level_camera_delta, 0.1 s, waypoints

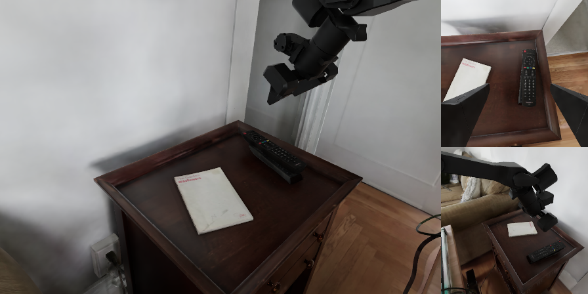R 161 221 611, -30 87 40, 76 -3 65, 85. Camera 442, 4 51 86, 100 -7 0

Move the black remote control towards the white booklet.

R512607548484502491500
